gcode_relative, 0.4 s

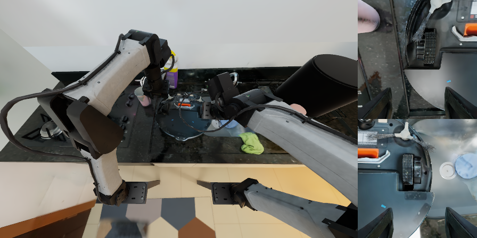R 329 -144 183, 52 -5 -85, -6 -100 2, 57. L 401 105 198, 13 4 -99, -8 -100 -5, 57. Camera 64 8 581, 49 0 -87, 1 -100 1

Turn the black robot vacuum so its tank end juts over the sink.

T1 G91 G1 X5.5 Y3.7 Z-10.8 A-0.3 B-0.4 C0.0 S56.1
T2 G91 G1 X6.0 Y-7.5 Z-13.1 A0.1 B1.8 C-0.4 S56.1
